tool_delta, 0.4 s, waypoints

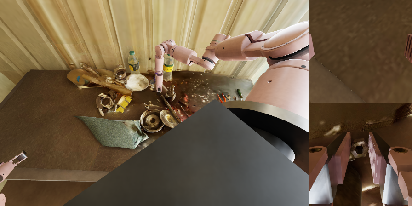R 25 739 622, 0 100 -1, -14 1 99, 19. L -693 695 160, -43 65 62, 80 -4 60, 81. Base. Head -36 54. Camera 791, 0 82 58, 100 0 0

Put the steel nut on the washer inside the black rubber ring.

R496502438499500500492 L500500500500500500500
